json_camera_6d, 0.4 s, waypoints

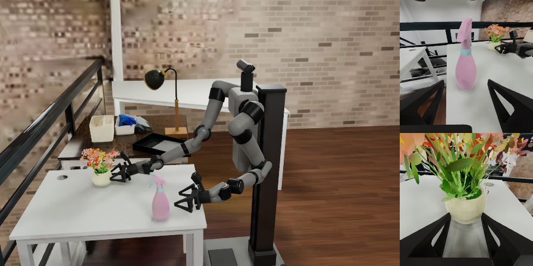R -452 220 1883, -94 28 -22, -30 -33 89, 62. L -87 276 1546, -97 11 20, 15 -33 93, 89. Base. Camera 887, 0 -94 -34
{"right": {"position": [-0.452, 0.220, 1.883], "rotation": [-0.175, -0.901, -0.398, -0.304, -0.335, 0.892], "gripper": 0.062}, "left": {"position": [-0.087, 0.276, 1.546], "rotation": [-0.171, -0.935, -0.309, 0.151, -0.335, 0.930], "gripper": 0.089}, "base": [0.000, 0.000, 0.000]}

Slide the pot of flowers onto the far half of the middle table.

{"right": {"position": [-0.454, 0.215, 1.882], "rotation": [-0.167, -0.903, -0.396, -0.302, -0.336, 0.892], "gripper": 0.062}, "left": {"position": [-0.087, 0.276, 1.545], "rotation": [-0.171, -0.936, -0.308, 0.150, -0.334, 0.931], "gripper": 0.089}, "base": [0.000, 0.000, 0.000]}
